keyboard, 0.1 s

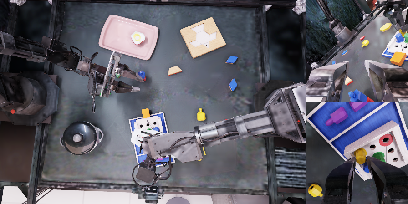R 15 660 -24, 1 100 1, -94 1 33, 16. L -48 593 152, 93 21 -31, -37 60 -71, 29. Camera 708, 0 99 15, 100 0 0

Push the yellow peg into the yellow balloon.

R> x12
